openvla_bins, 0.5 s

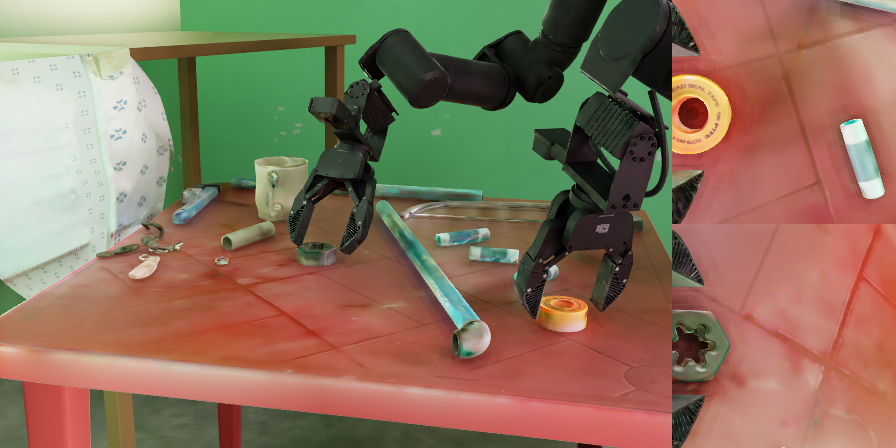R -30 36 1210, -31 91 -28, -86 -13 50, 81. L 274 105 969, -8 84 54, 97 -7 25, 86. Camera 373, 0 -96 -26

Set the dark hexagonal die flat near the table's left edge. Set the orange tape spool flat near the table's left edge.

128 128 129 130 128 129 87 128 128 128 128 129 128 98
